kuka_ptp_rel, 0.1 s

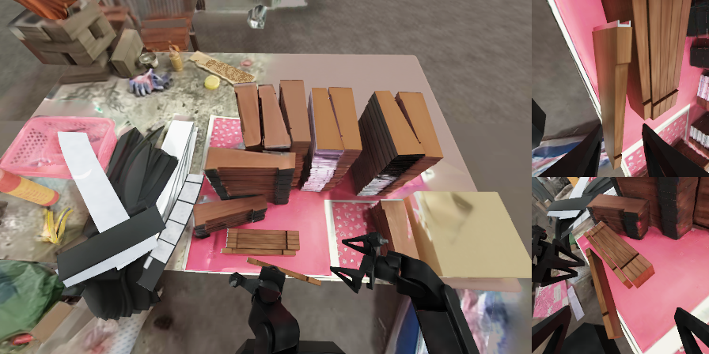R joints -37 9 12 -50 -45 48 55, 677 -65 181, 30 81 -51, 75 -53 -40, 99. L joints 26 10 -3 79 45 74 -40, 624 123 109, 45 -12 -88, 85 -24 47, 39. Torso joints 40. Base. Camera 612 138 806, 43 2 -90, 3 -100 -1

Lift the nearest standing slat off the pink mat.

L: PTP_REL {A1 0.52, A2 0.02, A3 0.15, A4 -1.78, A5 0.00, A6 -0.33, A7 0.61}
L: GRIP(39.0)
